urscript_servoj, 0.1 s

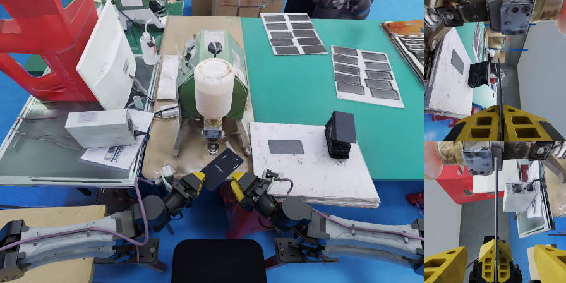R joints 73 43 18 24 27 90, 155 -46 247, 68 73 -2, 0 -2 -100, 57. L joints -73 43 19 23 -31 -90, 165 56 250, 74 -67 -2, 1 -1 100, 2. Camera -115 40 868, 55 -3 -84, -1 -100 2
servoj([1.2814, 0.7581, 0.3170, 0.4174, 0.4628, 1.5644]) # right
rq_move(101) # right
servoj([-1.2795, 0.7539, 0.3295, 0.4027, -0.5411, -1.5784]) # left
rq_move(250) # left

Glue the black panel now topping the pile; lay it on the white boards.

servoj([1.2655, 0.8062, 0.3414, 0.4512, 0.4475, 1.5717]) # right
rq_move(104) # right
rq_move(255) # left
